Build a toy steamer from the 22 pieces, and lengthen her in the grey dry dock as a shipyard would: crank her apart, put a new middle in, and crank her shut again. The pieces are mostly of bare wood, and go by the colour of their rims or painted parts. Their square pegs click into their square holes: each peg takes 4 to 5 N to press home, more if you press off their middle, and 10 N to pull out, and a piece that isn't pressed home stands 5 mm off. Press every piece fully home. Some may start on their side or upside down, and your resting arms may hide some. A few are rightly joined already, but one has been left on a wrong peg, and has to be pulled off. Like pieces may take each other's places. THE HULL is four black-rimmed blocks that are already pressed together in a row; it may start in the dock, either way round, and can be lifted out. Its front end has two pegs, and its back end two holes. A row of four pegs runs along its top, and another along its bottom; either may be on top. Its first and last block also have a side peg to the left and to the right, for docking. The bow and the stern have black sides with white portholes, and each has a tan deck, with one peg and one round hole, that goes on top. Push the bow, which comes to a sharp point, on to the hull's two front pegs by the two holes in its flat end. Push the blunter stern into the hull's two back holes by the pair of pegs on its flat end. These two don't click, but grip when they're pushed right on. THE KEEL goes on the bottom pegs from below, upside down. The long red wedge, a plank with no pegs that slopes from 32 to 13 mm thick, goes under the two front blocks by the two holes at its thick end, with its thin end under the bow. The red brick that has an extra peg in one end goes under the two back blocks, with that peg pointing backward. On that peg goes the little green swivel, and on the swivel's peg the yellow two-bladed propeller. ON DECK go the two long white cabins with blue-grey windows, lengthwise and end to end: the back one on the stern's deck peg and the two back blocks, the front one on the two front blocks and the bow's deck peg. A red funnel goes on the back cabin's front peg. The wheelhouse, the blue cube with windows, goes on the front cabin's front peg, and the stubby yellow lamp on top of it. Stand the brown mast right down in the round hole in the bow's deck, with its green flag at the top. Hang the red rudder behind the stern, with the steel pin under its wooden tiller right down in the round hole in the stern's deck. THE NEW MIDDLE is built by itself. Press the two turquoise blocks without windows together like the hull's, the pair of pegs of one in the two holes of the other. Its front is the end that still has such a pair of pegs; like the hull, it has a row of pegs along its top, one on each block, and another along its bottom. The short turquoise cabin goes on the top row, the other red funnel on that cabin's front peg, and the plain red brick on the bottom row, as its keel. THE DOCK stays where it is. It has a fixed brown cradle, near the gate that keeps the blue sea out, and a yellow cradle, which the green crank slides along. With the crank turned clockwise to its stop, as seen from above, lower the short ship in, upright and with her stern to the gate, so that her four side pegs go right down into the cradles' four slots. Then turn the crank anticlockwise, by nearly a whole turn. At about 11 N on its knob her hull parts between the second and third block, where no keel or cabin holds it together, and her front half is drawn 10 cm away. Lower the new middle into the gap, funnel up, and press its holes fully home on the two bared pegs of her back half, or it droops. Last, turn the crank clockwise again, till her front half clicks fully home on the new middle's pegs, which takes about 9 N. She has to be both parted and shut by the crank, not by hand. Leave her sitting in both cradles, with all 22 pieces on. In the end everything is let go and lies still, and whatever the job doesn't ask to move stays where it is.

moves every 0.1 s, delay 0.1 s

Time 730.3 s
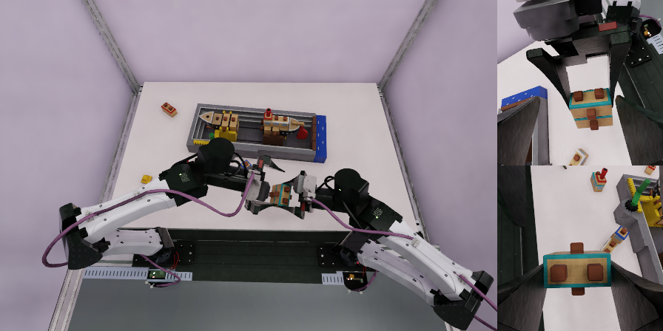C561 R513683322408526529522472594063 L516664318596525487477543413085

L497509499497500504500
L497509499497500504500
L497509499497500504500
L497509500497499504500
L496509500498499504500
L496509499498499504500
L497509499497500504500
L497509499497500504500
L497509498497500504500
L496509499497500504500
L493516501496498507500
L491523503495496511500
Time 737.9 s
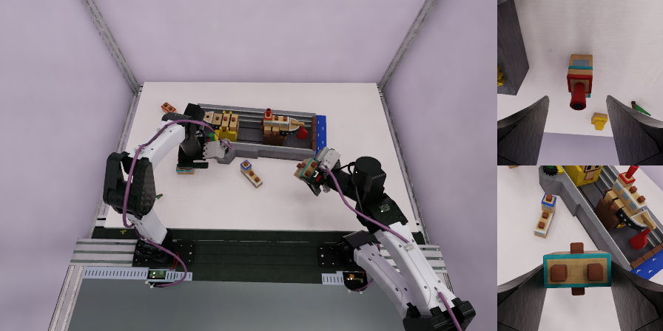C561 R534684345431527567561473574063 L439722372506599508498508400064

R499497500 L487506495494501505500
R499497500 L488506494494501505500
R500497500 L487506494494500505500
R499497500 L487506494494500505500
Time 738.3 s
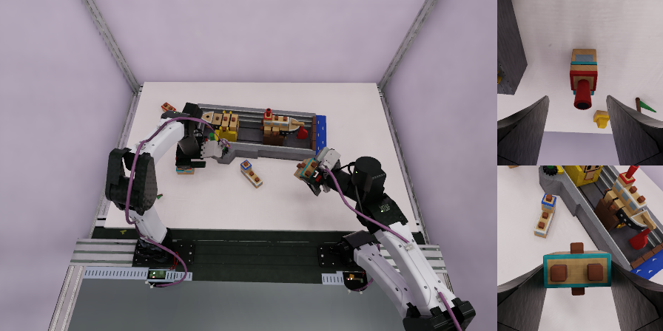C561 R534684345431527567561473574063 L437723373504600506497506400064

R499497500 L489505493494500504500
R499497499 L491504492494501504500
R500497500 L494503491495501503500
R499497500 L495502490495501503500
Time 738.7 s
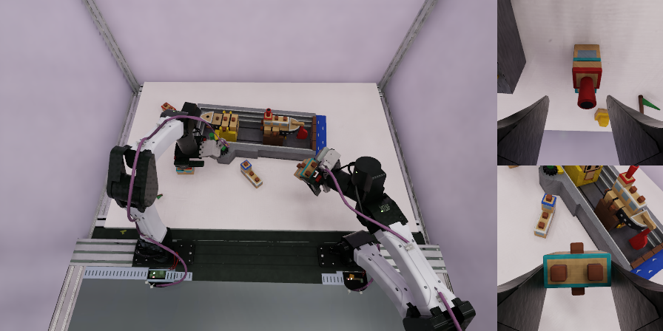C561 R534684345431527567561473574063 L435724374503600505497505400064

R499497500 L496502490495500502500
R499497500 L496502490495500502500
R500497500 L496502490495500502500
R500497500 L495503489495500503500
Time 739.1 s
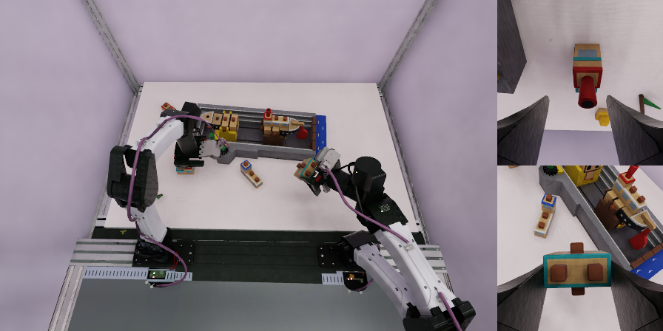C561 R534684345431527567561473574063 L435724374503600505497505400064

R499497500 L495503489495500503500
R499497499 L495503489495500503500
R499497499 L496503489495500502500
R499497500 L496503489495500502500
R499497500 L496503489495500502500
R499497500 L495503489495500503500
R500497500 L496506489495500503500
R500497500 L497509490496499502500
R500497500 L498512491496499502500
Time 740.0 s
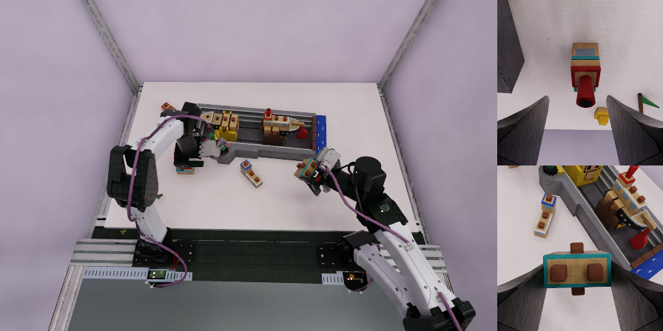C561 R534684345431527567561473574063 L435724374502600504497504400064

R499497499 L498511491496499502500
R499497499 L498512491496499502500
R499497499 L498512491497499502500
R499497500 L498511490497499502500
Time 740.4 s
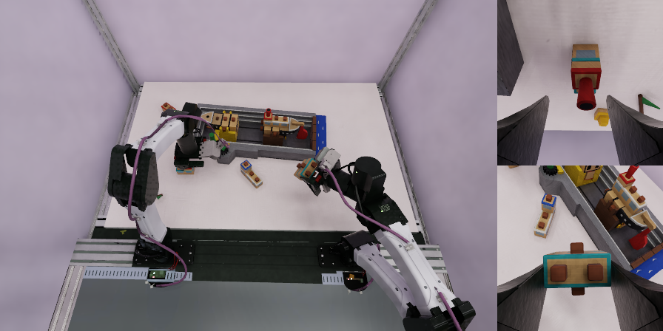C561 R534684345431527567561473574063 L435725374502600504497504400064

R499497500 L498511490497499502500
R500497500 L498509489496499502500
R500497500 L499509490496499501500
R500497500 L499508489496499501500
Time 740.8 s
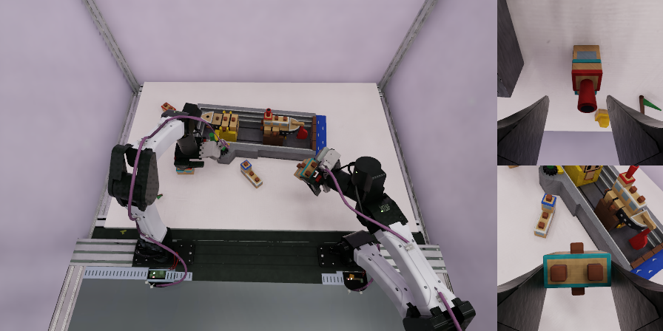C561 R534684345431527567561473574063 L435726374502600504497504400064

R499497499 L499508490496499501500
R499497500 L498508490496499502500
R499497500 L498508490497499502500
R500497500 L498508490497499502500
R500497500 L498508490497499502500
R500497500 L499508489496499501500
R499497500 L499508489496499501500
R499497499 L499508489496499501500
R499497499 L498508489496499502500
R499497500 L498508489496499502500
R500497500 L498508489496499502500
R500497500 L498508489496499502500
R500497500 L498508489496499502500
R499497500 L499507490497499501500
R499497499 L499506491497499501500
R499497500 L499506492497499501500
R499497500 L499505492
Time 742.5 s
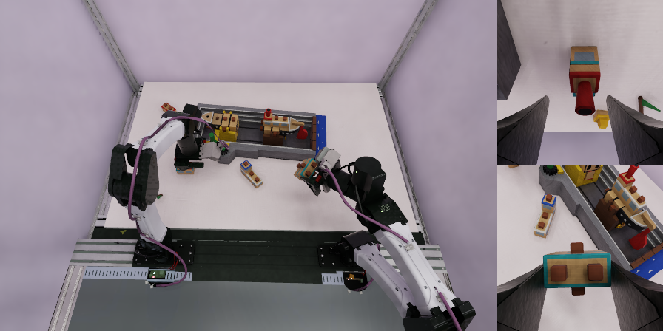C561 R534684345431527567561473574063 L434726374501600503497503400064

R500497500 L499505492
R500497500 L499505493
R500497500 L499505492
R499497500 L499505492
R499497499 L499505492
R499497500 L499505492
R500497500 L499505492
R500497500 L500504494
R500497500 L500502496
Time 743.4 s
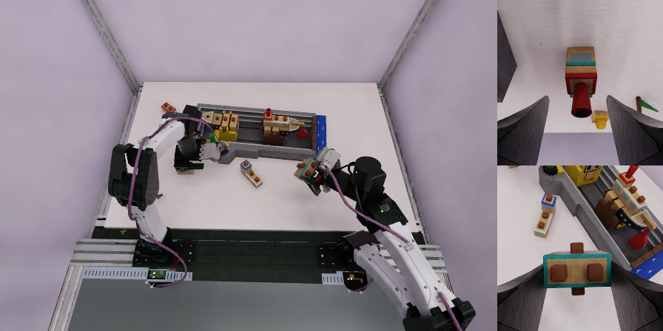C561 R534684345431527567561473574063 L434727372501600501498501400064

R499497500 L500501498
R499497500 L499501498
R499497500 L499501498
R500497500 L499501498
R500497500
R500497500
R499497500
R499497500
R499497500
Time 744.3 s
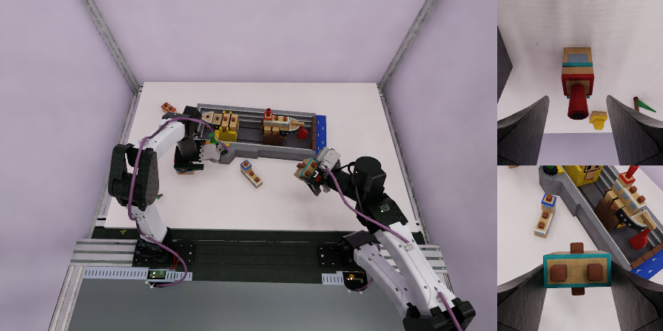C561 R534684345431527567561473574063 L434728372501600501498501400064

R500497500
R500497500 L500505500
R500497500 L500510500
R499497500 L500516500
R499497500 L501519502
R499497500 L501516504
R500497500 L502513507
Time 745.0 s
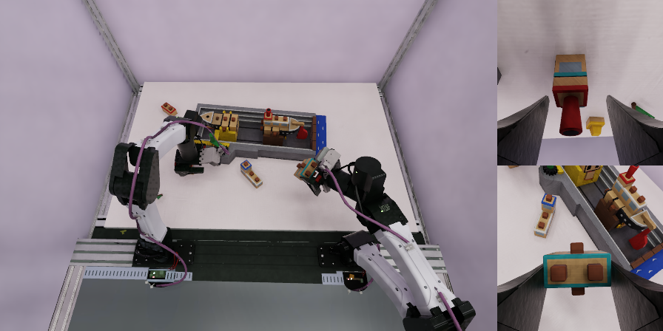C561 R534684345431527567561473574063 L433733370500600498499498400064

R500497500 L502510507503500499500
R500497500 L502510507
R499497500 L502510505
R499497500 L502510505
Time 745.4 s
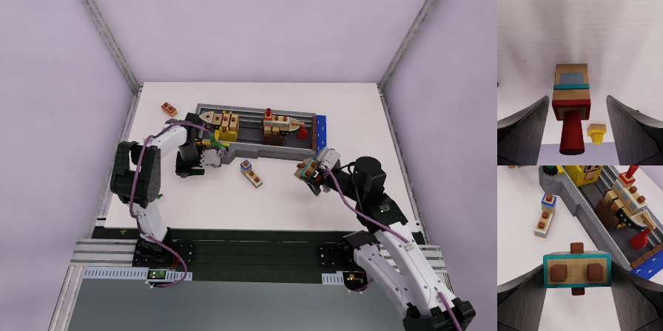C561 R534684345431527567561473574063 L433736370500600499499499400064

R499497500 L502510505
R500497500 L502507505
R499497500 L502505505
R499497500 L502503504
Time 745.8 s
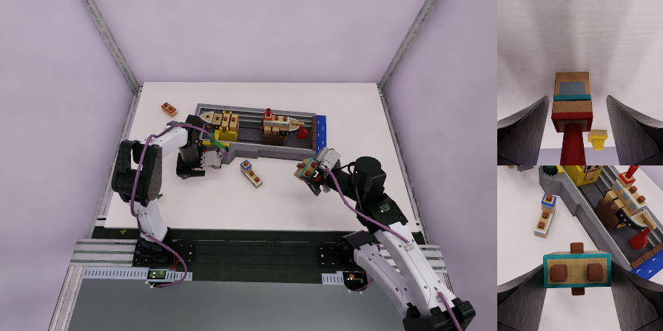C561 R534684345431527567561473574063 L433738371500600499499499400064

R499497500 L502502504
R500497500 L501501503
R500497500 L502501503
R500497500 L501501503
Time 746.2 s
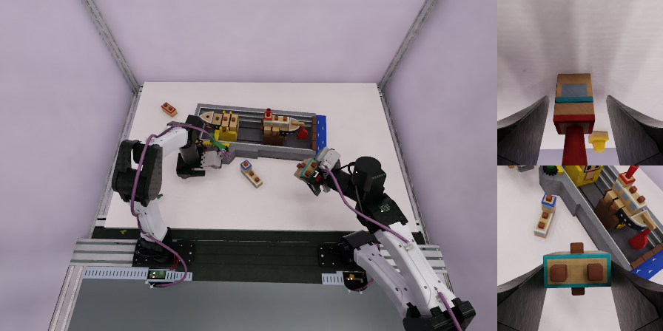C561 R534684345431527567561473574063 L433739371500600500499500400064

R500497500 L501501503
R499497500 L502501503
R499497500 L501501503
R499497500 L501501503
R500497500 L501501503
R500497500 L502501502
R500497500 L502501503
R500497500 L501501502
R500497500 L501501502
R499497500 L501500502
R499497500 L501500502
R499497500
R500497500 L501500502
R500497500
R500498500
R499497500
R499497500
R499497500 L501499501501500500460
R500497500 L501500501500500500460
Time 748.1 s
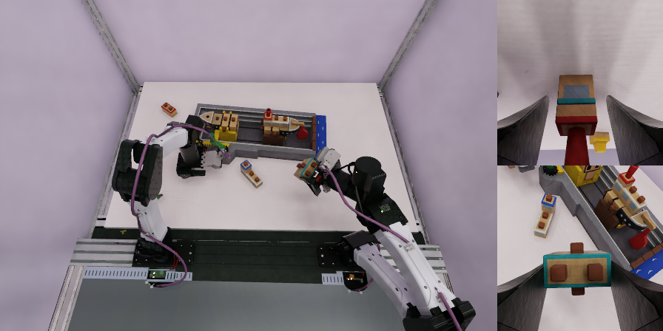C561 R534684345431527567561473574063 L434739372501600500499500400053

R500497500 L501499501500500500460
R500498500 L501499500500500500470
R499497500 L500499500500500500470
R499498500 L500499500500500500470
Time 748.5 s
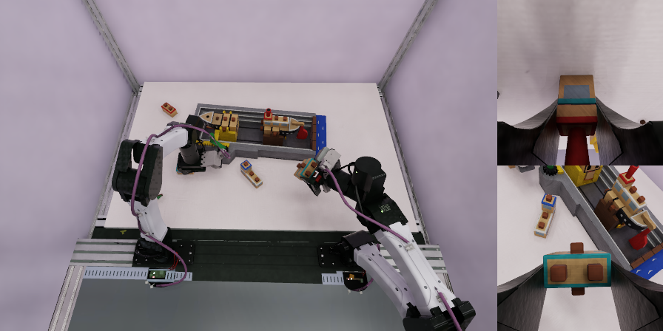C561 R534684345431527567561473574063 L434739372501600501499501400031

R499498500
R500498500
R500497500
R500497500
R499498500
R499498500
R499498500
R500498500
R500498500
R500498500
R499498500
R499498500
R499498500
R500498500 L500493500
R500498500 L500486500
R500498500 L500474500
R499498500 L500463502
L501462502
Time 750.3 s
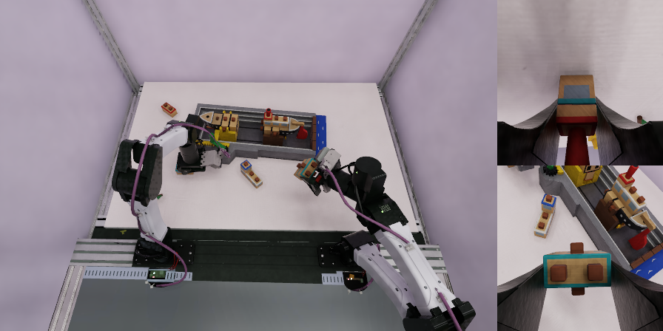C561 R534684345431527567561472574063 L434736371500600498499498400031

R500498500 L500465500
R488492498502494503490 L499475498
R477487496504489505490 L499483498
R463481494506483507490 L500488500
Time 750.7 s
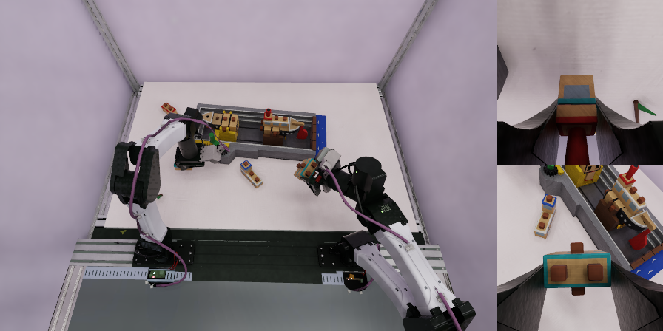C561 R532683344429526566560472575063 L434730371500600498499498400031

R455477494506480509490 L500488502
R461478496506483509490 L501489503503500499490
R461476496507483510490 L500489504504500499490
R459473495508482511490 L501489504504500499490
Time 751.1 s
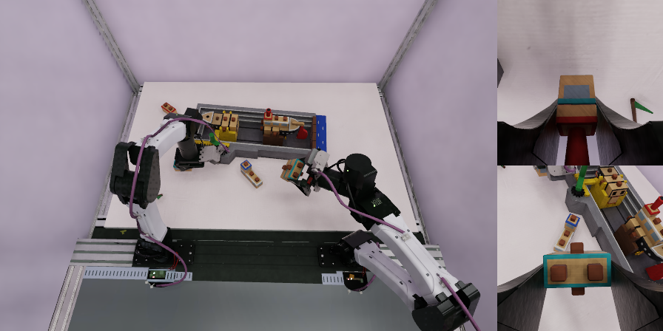C561 R521681342417521552546473584063 L433730370500600497499497400031

R464475494507484510490 L501489505504500499490
R461479494507482511490 L501489504504500499490
R459479493508481511490 L501489504504500499490
R465481493507484510490 L501489505504500499490
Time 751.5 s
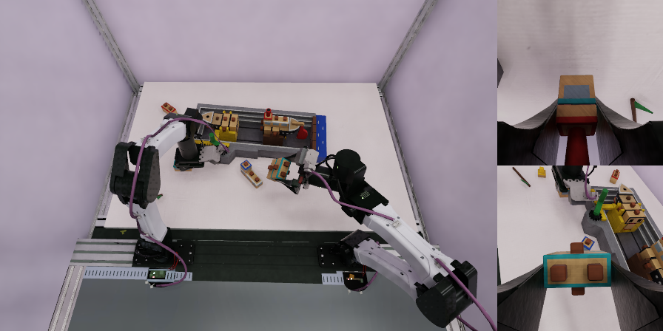C561 R510678341408513538533472590063 L433730370500600497499497400031

R462484491508482511490 L500489505504500499490
R460485491509481512490 L501489505504500499490
R467488493507484510490 L501489505504500499490
R464493491507482510490 L501489504504500499490
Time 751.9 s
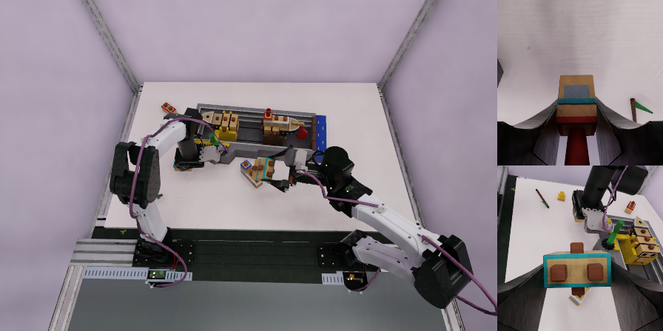C561 R498677339402504521519470593063 L433730370500600497499497400031

R464494489508481511490 L500489504504500499490
R461493488509480513490 L501489505504500499490
R462496488508480511490 L501489505504500499490
R473490491507485511490 L501489504504500499490
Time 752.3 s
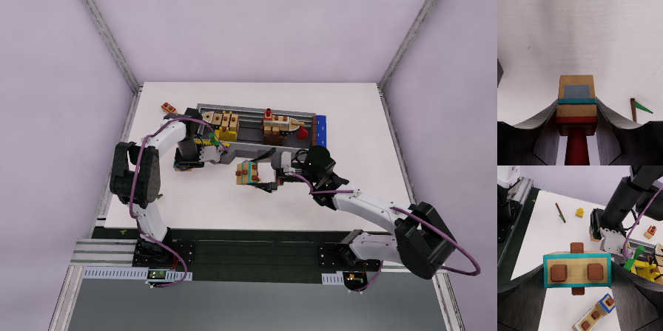C561 R488681337400498503504468595063 L433730370500600497499497400031

R481483492507489510490 L500489505504500499490
R490481494506494508490 L500489504504500499490
R495485496504496506490 L501489504504500499490
R497491498502498503490 L501489504504500499490
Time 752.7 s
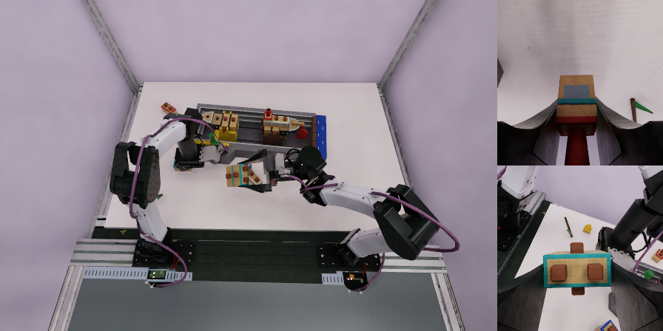C561 R484678335401491493498462592063 L433730370500600497499497400031

R498496499 L501489504504500499490
R498498500 L500489504504500499490
R498499501 L501489504504500499490
R498499501 L501487504504500499490
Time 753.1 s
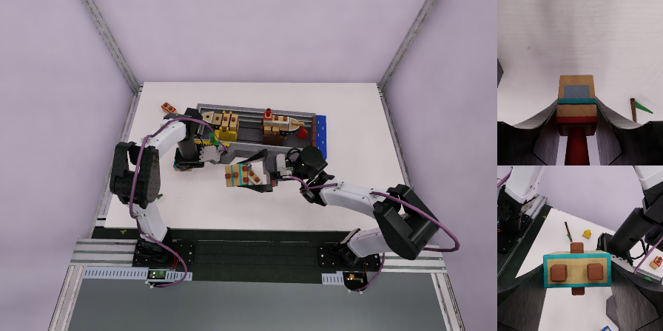C561 R484677335401490492497460592063 L433730370500600497499497400031

R498499501 L502485503504500499490
R498499501 L506472499506501495490
R498499501 L511459495508501492490
R498499501 L516447491510501489490
R498501501 L521443488510501486490
R499502501 L523445485509501484490
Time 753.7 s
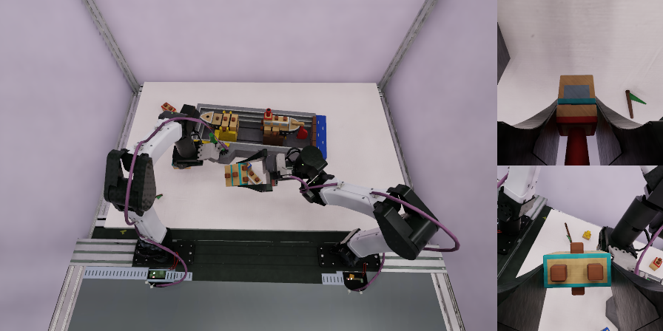C561 R483677335401489492497461592063 L435718369505600505498505400031

R499502501 L519461486505501486490
L520463483505501485490
L523463482506501484490
L526457481508501482490
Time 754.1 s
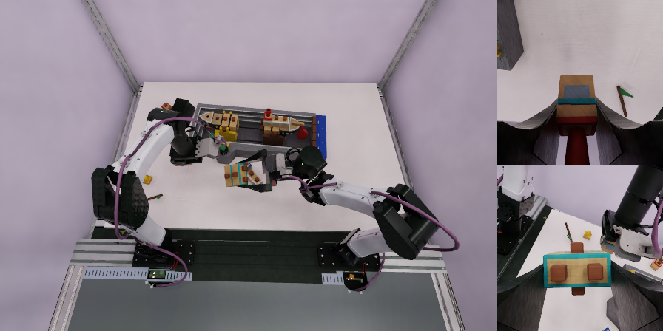C561 R483677335401489492497461592063 L439708364516598509499509400031

L523463486508501485490
R500501502 L525462485508502484490
R500501502 L527464482507502483490
R500501502 L531460479508502481490
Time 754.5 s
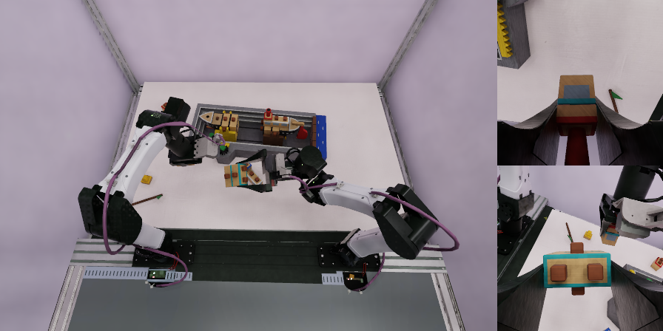C561 R483677334401490492496461592063 L444699359527595515499515401031

L526465484508501483490
L527463484508501482490
L528464483508501482490
L532461479508502481490
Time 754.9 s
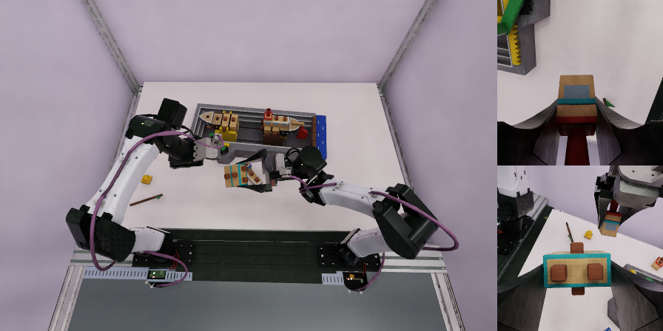C561 R483677334401490492496461592063 L450690354538590520501522402031

L528464483508502483490
L528461482508502482490
L529462482508501482490
L533460479508502481490
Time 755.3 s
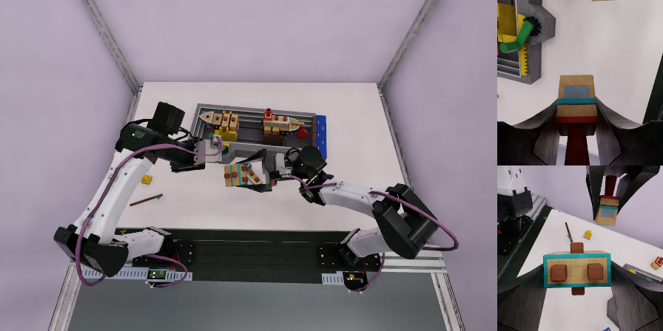C561 R483677335401489492497461592063 L456681347549584525502527404031

L528464484508501483490
L530464484509501483490
L532466483508500484490
L533470484508501486490
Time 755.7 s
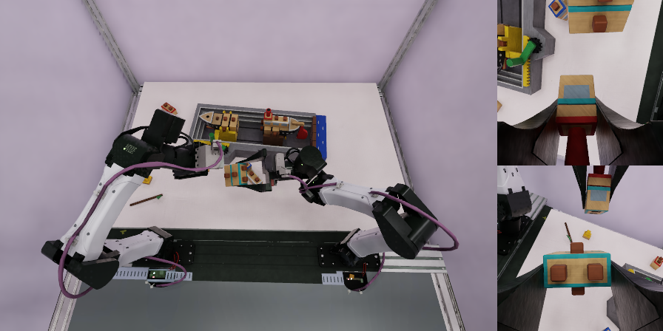C561 R483677335401489492497461592063 L463674339558577526502531405031

L530476486508499488490
L526482493507497490490
L523486497506496492490
L521494503505496494490
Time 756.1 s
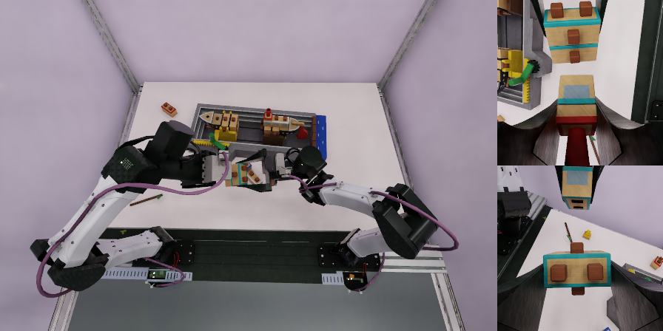C561 R483677335401489492497461592063 L471670332564573526501534406031

L518498508504495495490
L517501510504496495490
L516499510504496495490
L516499511504498494490
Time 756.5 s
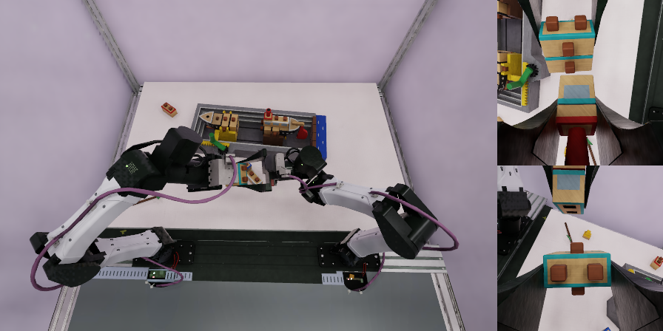C561 R483677335401489492497461592063 L473672331562573528503534406031

L516499511504498494490
L516500512504499494490
L515499511504499495490
L514497510504499495490
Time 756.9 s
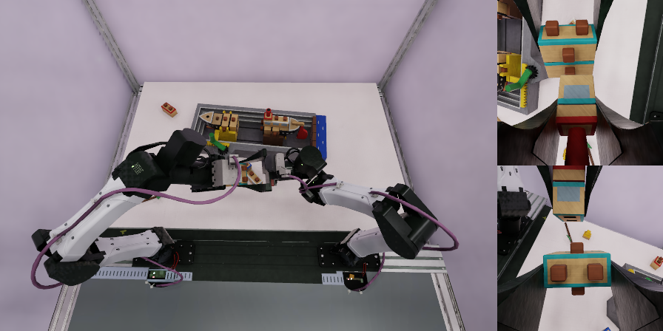C561 R483677335401489492497461592063 L475674332562573529504534406031

L513495509504499495490
L511495508504499495490
L511495508504500495490
L510495508504500495490
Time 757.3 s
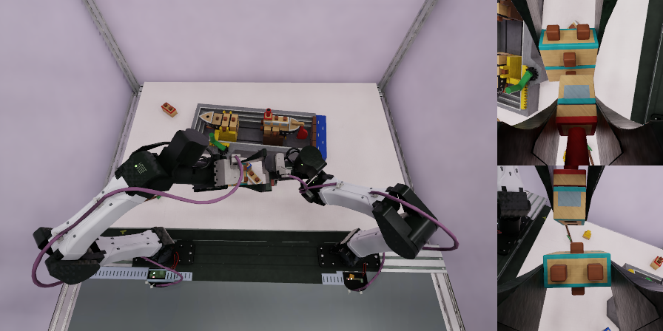C561 R483677335401489492497461592063 L476674333563572529504534406031

L510495507503500495490
L510494507503500495490
L509494507504500495490
L509494508504500495490
L509494508504500495490
L509494507504500495490
L509494507504500495490
L509494508504500495490
L509494507504500495490
L509494507504500495490
L509494507504500495490
L509494507504500495490
L509494507504500495490
L508494507503500495490
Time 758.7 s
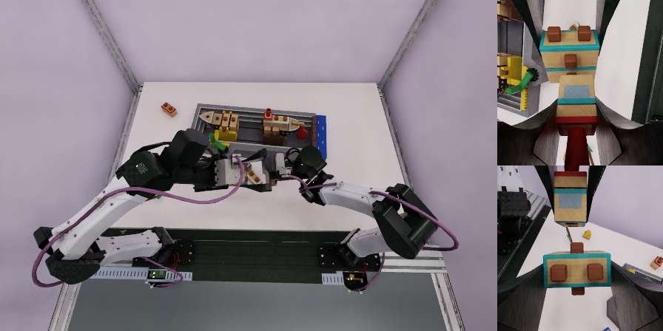C561 R483677335401489492497461592063 L477674333563572530504535406031

L506494505503500496490
L504495504502500497490
L503497502
L502497502
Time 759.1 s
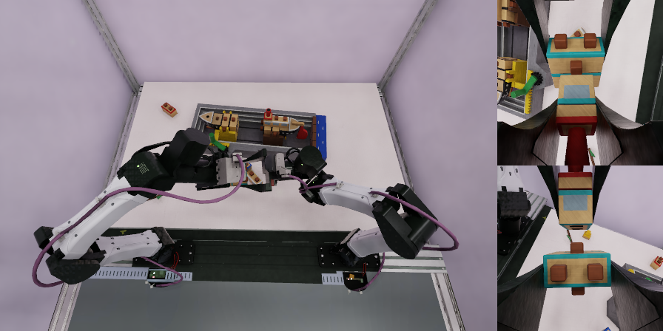C561 R483677335401489492497461592063 L478673334565570531505537407031

L501498501
L501498501
L501498501
L501498501
L501498501
L501498501
L501498500
hold
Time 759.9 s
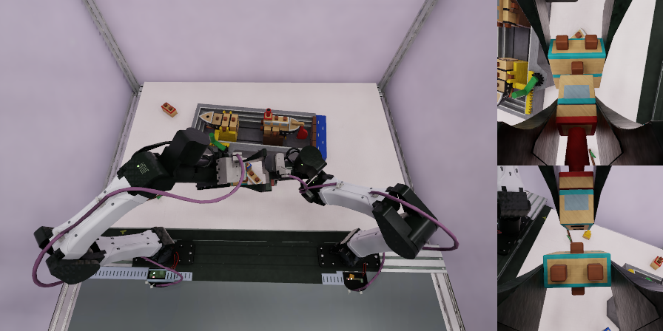C561 R483677335401489492497461592063 L478673334565569531505537407031

hold
hold
L504502501502500497490
L508506502503500495490
L508505502503500496490
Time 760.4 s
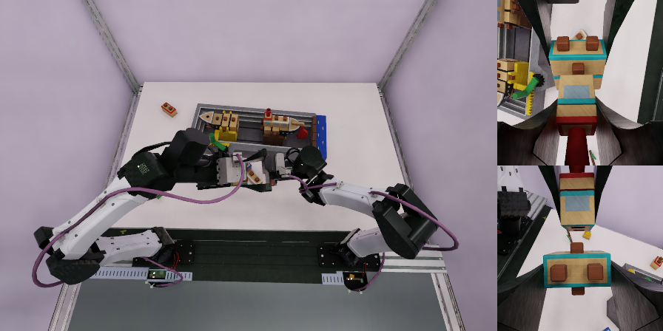C561 R483677335401489492497461592063 L479674335566568532506538408031

L507500502502499496490
L505495503502499497490
L503496502
L501498501
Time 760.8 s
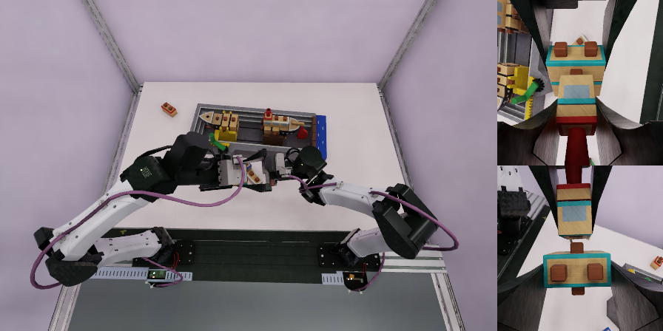C561 R483677335401489492497461592063 L480674335568566533507539408031

hold
hold
hold
hold
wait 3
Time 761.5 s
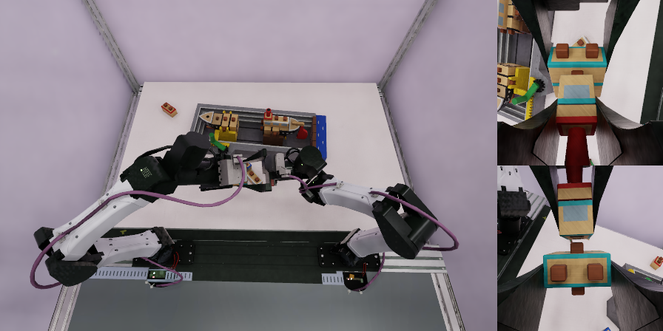C561 R483677335401489492497461592063 L480674335568565533507539408031

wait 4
L503507502498500503490
L506514505496500505490
L507516505496500505490
L506514505496500505490
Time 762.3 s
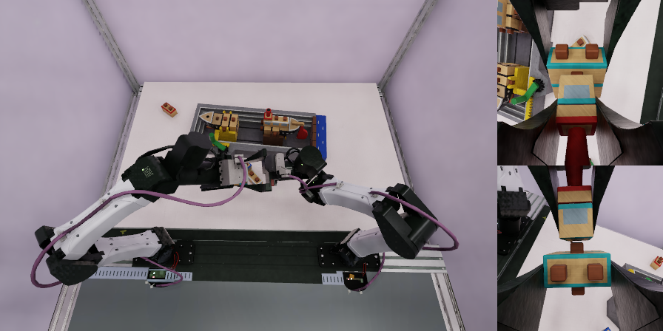C561 R483677335401489493497462592063 L481677336566568532507537407031

L503510503498500503490
R500498499 L502509502498500503490
R500498499 L502509502498500503490
R500498499 L502508502498500503490
R500498499 L503509502497501503490
R500497499 L503510502497501504490
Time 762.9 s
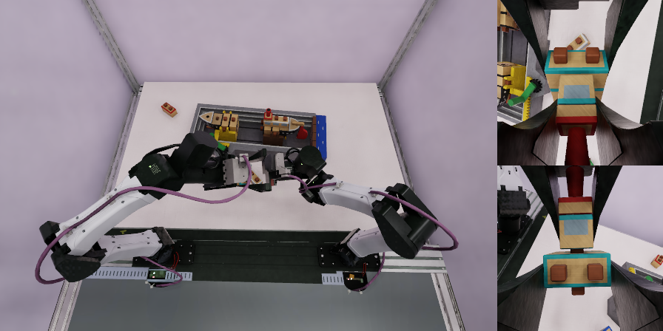C561 R483678335401490493497462593063 L482677336565569532507537407031

R500497499 L503510502497501503490
R500496499 L502508502498500503490
R500495498 L502507502498500503490
R499495498 L502507502498500503490
